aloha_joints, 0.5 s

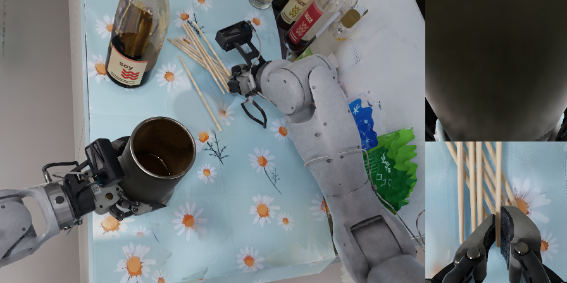R joints -41 -70 59 -82 -67 -1 77, 593 -184 21, 55 7 -83, 40 -89 19, 4. L joints 58 -42 -25 -94 56 -22 29, 372 34 42, 34 -94 1, -94 -34 0, 119. Camera 151 200 698, 36 -39 -85, -15 -92 35
[1.006, -0.729, -0.440, -1.633, 0.975, -0.392, 0.512, 0.99, -0.724, -1.230, 1.034, -1.422, -1.177, -0.013, 1.336, 0.03]

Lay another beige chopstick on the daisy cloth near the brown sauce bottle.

[1.006, -0.729, -0.440, -1.633, 0.975, -0.392, 0.512, 1.00, -0.654, -1.192, 0.995, -1.458, -1.111, 0.020, 1.395, 0.00]
